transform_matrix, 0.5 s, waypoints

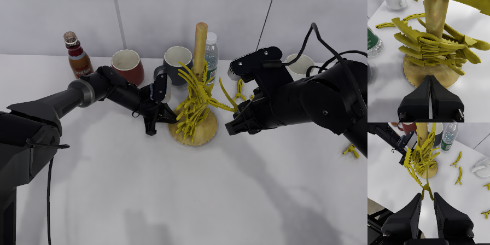R 299 -111 249, 41 26 -87, 50 -87 -2, 23. L 431 29 20, 2 -72 -70, -100 -1 -2, 0. Camera 1 4 695, 53 0 -85, 2 -100 2
right matrix: 0.760 0.500 0.414 0.299 0.430 -0.866 0.256 -0.111 0.487 -0.016 -0.873 0.249; gripper: 0.023
left matrix: -0.009 -1.000 0.024 0.431 -0.698 -0.011 -0.716 0.029 0.716 -0.023 -0.698 0.020; gripper: 0.000

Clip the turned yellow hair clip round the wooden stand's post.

right matrix: 0.760 0.480 0.438 0.317 0.418 -0.877 0.238 -0.099 0.498 0.002 -0.867 0.253; gripper: 0.000
left matrix: -0.002 -1.000 0.015 0.429 -0.716 -0.009 -0.698 0.033 0.698 -0.012 -0.716 0.011
